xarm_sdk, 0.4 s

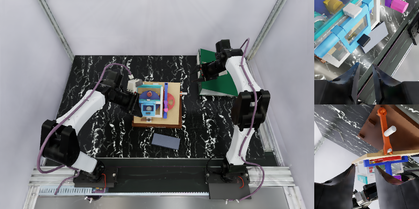R 437 -165 201, 26 49 -83, -85 -29 -44, 34. L 250 102 170, 8 -72 -68, -56 -60 57, 23. Camera -178 10 968, 51 1 -86, 0 -100 -1
right.set_servo_cartesian([437.3, -164.8, 201.4, -152.1, 19.5, -60.8])
right.set_gripper_position(334)
left.set_servo_cartesian([249.7, 101.5, 169.7, 140.1, -26.9, -22.0])
left.set_gripper_position(230)

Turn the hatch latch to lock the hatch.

right.set_servo_cartesian([435.9, -165.6, 209.9, -150.8, 26.0, -56.7])
right.set_gripper_position(336)
left.set_servo_cartesian([242.2, 99.2, 178.1, 160.3, -29.3, -39.8])
left.set_gripper_position(237)
